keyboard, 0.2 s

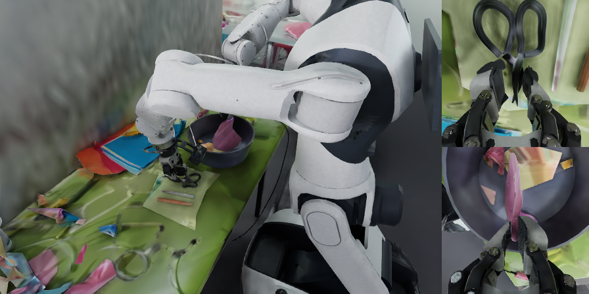R 28 579 879, -13 97 -20, -66 6 75, 8. L -153 706 689, 20 98 -5, -26 0 -97, 21. Camera 729, 0 64 77, 100 0 0

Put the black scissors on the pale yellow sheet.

R> a8 f22 w5 x8 L> a1 f3 z14
